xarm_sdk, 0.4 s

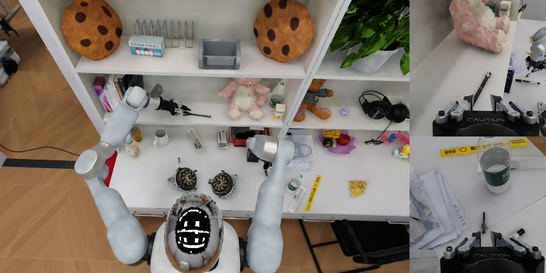R 531 -406 74, -2 -46 -89, -88 43 -21, 19. L 678 87 393, 24 -77 -59, -95 -30 0, 30. Camera -143 -26 1368, 57 2 -82, 5 -100 1
right.set_servo_cartesian([530.5, -405.6, 74.1, -166.7, -24.3, -121.9])
right.set_gripper_position(158)
left.set_servo_cartesian([677.7, 87.3, 393.1, 179.7, -54.0, -72.1])
left.set_gripper_position(251)

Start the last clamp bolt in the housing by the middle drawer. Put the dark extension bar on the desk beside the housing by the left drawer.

right.set_servo_cartesian([530.1, -407.4, 58.8, -166.8, -24.2, -121.9])
right.set_gripper_position(159)
left.set_servo_cartesian([681.6, 83.4, 382.3, 179.7, -53.8, -72.2])
left.set_gripper_position(252)
